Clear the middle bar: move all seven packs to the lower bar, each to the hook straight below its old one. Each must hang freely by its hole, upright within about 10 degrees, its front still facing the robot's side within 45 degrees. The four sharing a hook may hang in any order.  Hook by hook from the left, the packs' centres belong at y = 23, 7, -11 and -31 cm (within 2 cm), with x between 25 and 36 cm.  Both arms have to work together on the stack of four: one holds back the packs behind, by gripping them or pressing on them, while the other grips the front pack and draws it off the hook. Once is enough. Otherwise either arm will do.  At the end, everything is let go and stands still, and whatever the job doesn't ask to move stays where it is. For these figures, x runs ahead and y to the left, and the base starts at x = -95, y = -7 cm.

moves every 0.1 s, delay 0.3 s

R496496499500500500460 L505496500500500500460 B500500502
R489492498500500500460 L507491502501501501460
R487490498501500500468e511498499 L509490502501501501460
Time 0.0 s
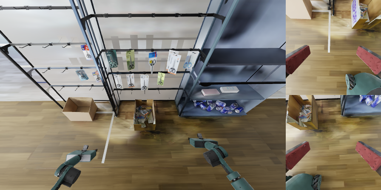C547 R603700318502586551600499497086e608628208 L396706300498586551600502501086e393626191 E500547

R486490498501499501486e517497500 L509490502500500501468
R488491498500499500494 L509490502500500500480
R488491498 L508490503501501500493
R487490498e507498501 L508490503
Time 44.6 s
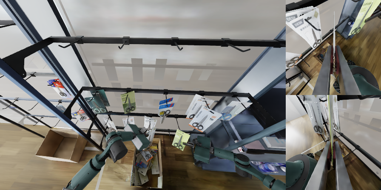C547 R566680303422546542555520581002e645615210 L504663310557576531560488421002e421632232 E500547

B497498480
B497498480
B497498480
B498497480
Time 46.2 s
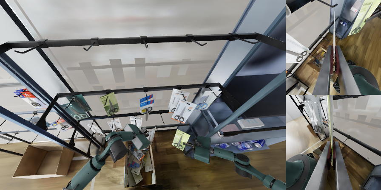C547 R571680306422546542555520581002e650616213 L509663313557576531560488421002e426632235 E500547

B497498480
B497498480
B497498480
B497498480
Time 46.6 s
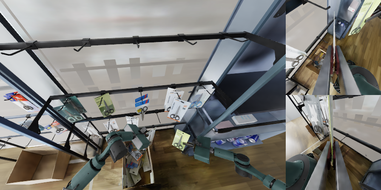C547 R570679306421546541554520582002e650615213 L508662312556576532561488422002e425631233 E500547

B497497480
B498497480
B498497480
B498498480
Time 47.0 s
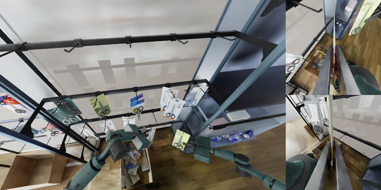C547 R570678304422546541554520581002e650614212 L508661311557576532561488422002e425631233 E500547

B497498479
B497498479
B497497480
B497497480
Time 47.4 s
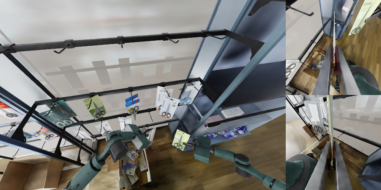C546 R571675306421546541554520582002e650610214 L508658313557576532561488422002e426627234 E500547

B498497480
B498498480
B498498480
B497498480
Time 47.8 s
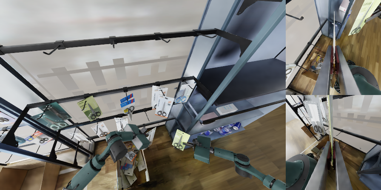C547 R571681302421546541554520582002e651616210 L509664309556576532561488422002e426633230 E500547

B497497480
B497497480
B497497480
B498498480
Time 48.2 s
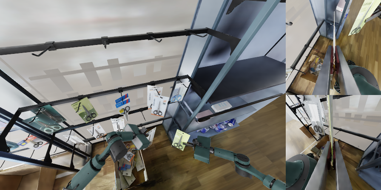C547 R569680305422546542555520581002e647616211 L507664312557576531560488421002e423633234 E500547

B498498480
B498498480
B497497480
B497497480
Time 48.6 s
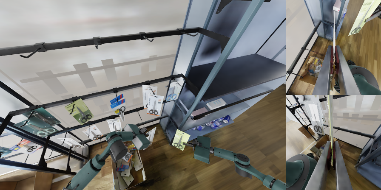C547 R572681304422546542555520581002e651616211 L509664311557576532560488421002e426633233 E500547

B497497480
B498497480
B498498480
B498498480
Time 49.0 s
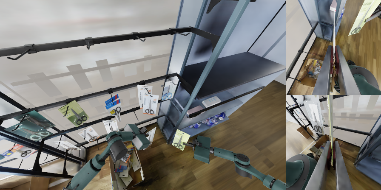C548 R566683300422546542555520581002e645618207 L504666307557576531560488421002e421635229 E500547

B497498480
B497497480
B497497480
B498497480
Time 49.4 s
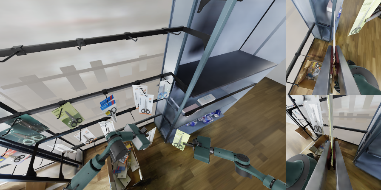C547 R572681304422546542556520581002e650616211 L510664312557576531560488421002e426633235 E500547

B498497479
B498498479
B498498480
B498498480
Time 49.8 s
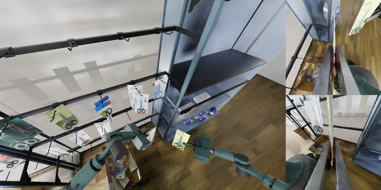C547 R573683308422546542555520581002e651618215 L510666316557576531560488421002e427635238 E500547

B498497480
B497497480
B497497480
B497497480
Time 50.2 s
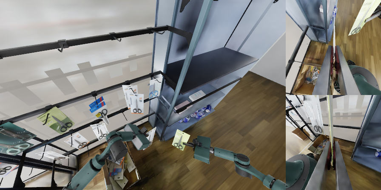C547 R570682303422546541555520581002e650617211 L508665310557576532561488421002e425634232 E500547

B498497480
B498498480
B498498480
B498498480
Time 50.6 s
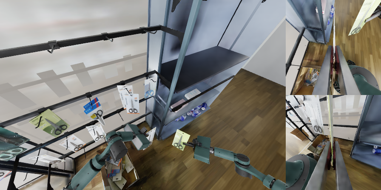C547 R570680304422546542555520581002e649616211 L508663311557576531560488421002e425633233 E500547

B498497480
B498497480
B498497480
B498497480
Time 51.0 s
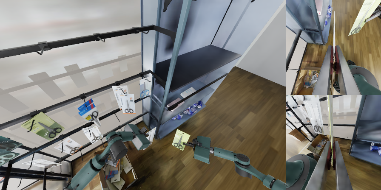C547 R569681303422546543556520581002e647616209 L507664311557576531559488420002e423633234 E500547

B498497480
B497498480
B497498480
B497498480
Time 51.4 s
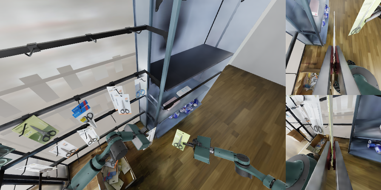C547 R570681303422546542555520581002e649616210 L508664311557576531560488421002e425633233 E500547

B498498480
B498498480
B498498480
B497497480
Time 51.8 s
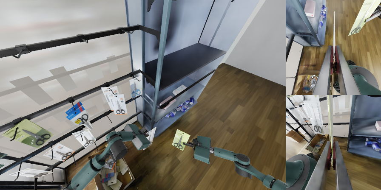C547 R570679304422546542556520581002e648614210 L508662312557576531560488421002e424631234 E500547

B497497480
B497497480
B498498480
B498498480
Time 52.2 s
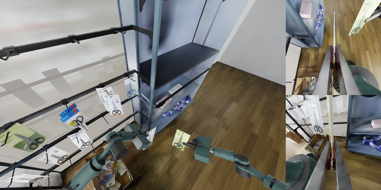C548 R569682303422546542555520581002e647617210 L506665311557576531560488421002e423634233 E500547

B498498480
B498497480
B498498485
B499498491
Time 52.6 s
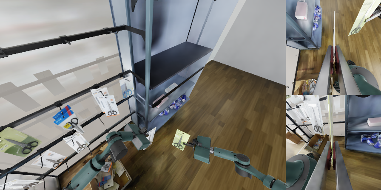C547 R571683303421546541554520582002e651618211 L509666310557576532561488422002e427635231 E500547

hold
hold
hold
hold
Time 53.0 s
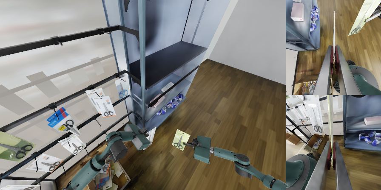C547 R568683304422546541555520581002e647618212 L506666311557576532561488421002e423635233 E500547

hold
L498505500500499499499e498501497
L489519499497497498499e493504489
L475538496494493497499e487506479
L461555493492489496499e480508468
L446568488491485495499e475508460
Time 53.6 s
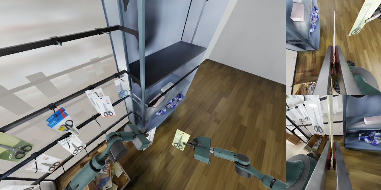C547 R568683304422546541555520581002e647618212 L505667312557575532562486422002e422635231 E500547

L430576482491482496499e472505453
L416578475493480498499e471501449
L400577467494477501499e469497446
L387571459496477504499e468492446
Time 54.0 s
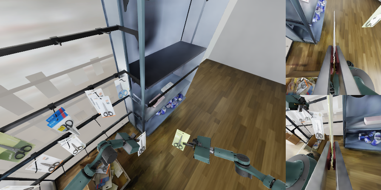C547 R568683304422546541555520581002e647618212 L486691309556575535573474437002e414638217 E500547

L380559454498478507499e470487449
L383544452499480508499e474485454
L389531453501482509499e476483460
L404518458501485510499e480484467
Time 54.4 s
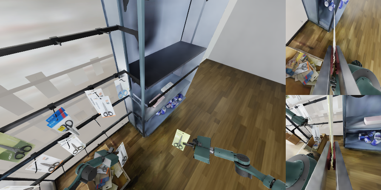C547 R568683304422546541555520581002e647618212 L449719298544578544588472463002e402637198 E500547

L427509467501490508499e486487476
L457503480501495505499e492492487
L484501492e497497495
L497500498
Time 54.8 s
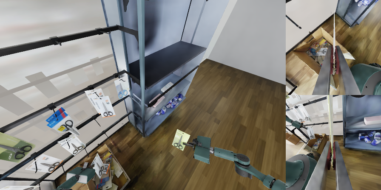C547 R568683304422546541555520581002e647618212 L398734277517583554598486490002e392630180 E500547

L500500500
hold
hold
L497500508e497503507
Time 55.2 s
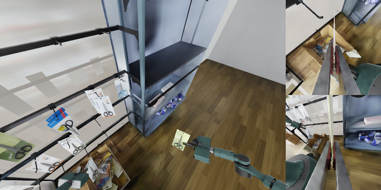C547 R568683304422546541555520581002e647618212 L391735273513583554599489493002e390628178 E500547

L491500523e492508519
L490500526499500500499e491508522
L495499516e495505513
L499500504
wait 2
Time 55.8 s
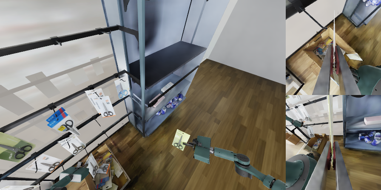C547 R568683304422546541555520581002e647618212 L388735281513583554599489493002e388630183 E500547

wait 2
L497503501
L495506502499500500499
L494507502
L495506503499500500499
L497503501
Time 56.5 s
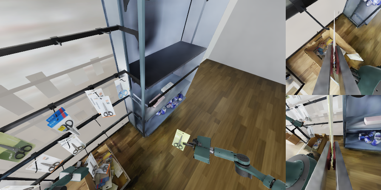C547 R568683304422546541555520581002e647618212 L387736280513584553599489493002e387631184 E500547

L497502503
L497504503
L497504503
L498503503
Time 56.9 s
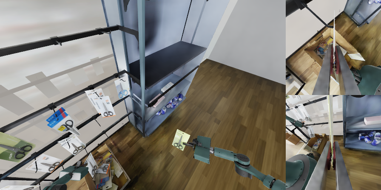C547 R568683304422546541555520581002e647618212 L385738281513584552599489493002e385631186 E500547

L498503503
L498503503
L498503503
L498502502
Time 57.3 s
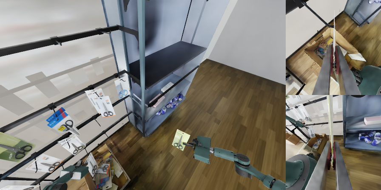C547 R568683304422546541555520581002e647618212 L385740282513584552599489493002e384632188 E500547

L498502502
L499502502
L499501502
L499501501
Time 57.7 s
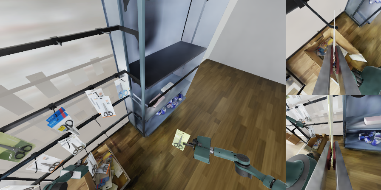C547 R568683304422546541555520581002e647618212 L384741283513584552599489493002e383632190 E500547

L499501501
L499502502
L499502502
L499501502
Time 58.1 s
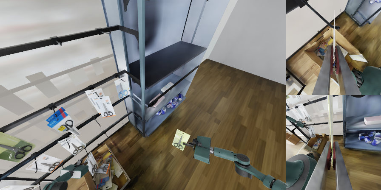C547 R568683304422546541555520581002e647618212 L383741284513584552599489493002e382632191 E500547

L499501502
L499501502
L499501502
L499501502
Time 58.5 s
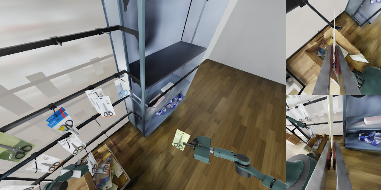C547 R568683304422546541555520581002e647618212 L383742284513584552599489493002e382632192 E500547

L499501501
hold
hold
hold
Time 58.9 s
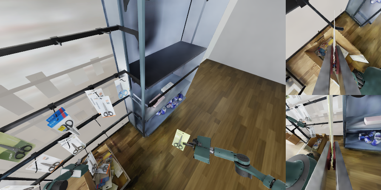C547 R568683304422546541555520581002e647618212 L382743285513584552599489493002e381632193 E500547

hold
L497502504502501501499
L494503508503502501499
L493503509505503502499
L492502509507503502499
L491503508507503502499
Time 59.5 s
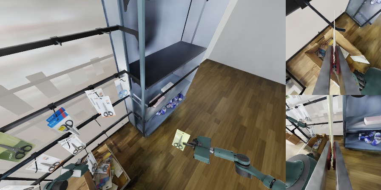C547 R568683304422546541555520581002e647618212 L382743286513584553599489493002e380633194 E500547

L491503509507503502499
L491502509507503502499
L491502509507503503499
L491503509507503503499
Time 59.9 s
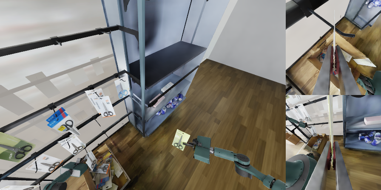C547 R568683304422546541555520581002e647618212 L378744290513578561599493487002e373632198 E500547

L492503509507503502499
L494501506505502501514
L498499503502500500512
hold
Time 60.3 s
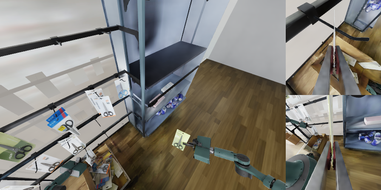C547 R568683304422546541555520581002e647618212 L375746294513572568598498482002e369631205 E500547

hold
hold
hold
L499497495
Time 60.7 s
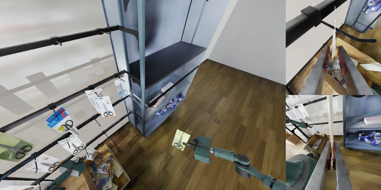C547 R568683304422546541555520581002e647618212 L374746294514570570598499481014e367631207 E500547

L498494491
L499493489
L498492489
L499493489499500500512
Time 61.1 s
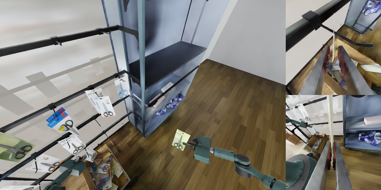C547 R568683304422546541555520581002e647618212 L374744295514569571598499482014e367631206 E500547

L500493489499500501512
L504492489
L507493490
L507493491
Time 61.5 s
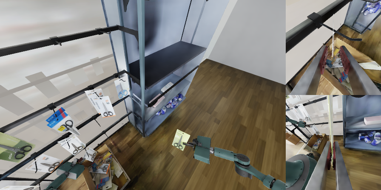C547 R568683304422546541555520581002e647618212 L373741291514570570598499482023e366629199 E500547

L507493491
L507493491
L508493491
L508493491
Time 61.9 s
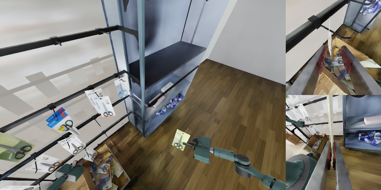C547 R568683304422546541555520581002e647618212 L375738287513570570598500482025e369628192 E500547

L507493491
L507493491
L507493491
L507493492
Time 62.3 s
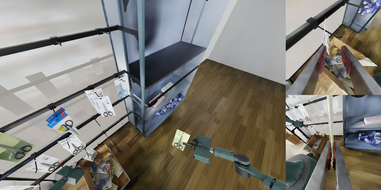C547 R568683304422546541555520581002e647618212 L379734284513570570598500482025e372627185 E500547

L507493492
L504496495
L501499498
hold
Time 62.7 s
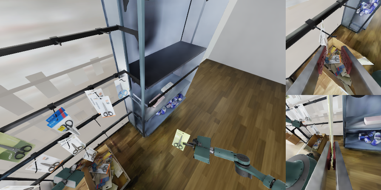C547 R568683304422546541555520581002e647618212 L382731280513570570598499482025e376626180 E500547

hold
hold
L503497500501500499500e498498498
L508487501502499498500e503496491
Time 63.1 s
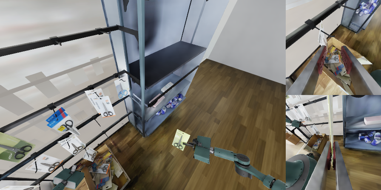C547 R568683304422546541555520581002e647618212 L382730280513570570598499482025e377626178 E500547

L514473501504498497500e512493481
L516461501505496496500e518490474
L511450499506495496500e522486469
L504442498507494498500e524482466
L496437497507492499500e527479466
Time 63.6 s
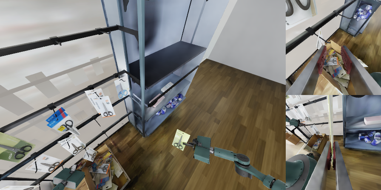C547 R568683304422546541555520581002e647618212 L387722281514566574599497484025e380623173 E500547

L489436495507492500500e527477469
L483438493506493502500e524476472
L482445492504493502500e521478477
L484458492503494503500e517483483
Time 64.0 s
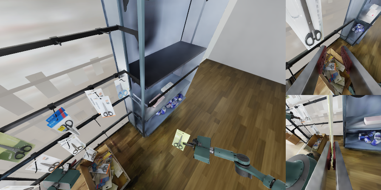C547 R568683304422546541555520581002e647618212 L387696281508557582600496493025e391616160 E500547

L490476494502496502500e510489490
L496491498e504496497
hold
hold
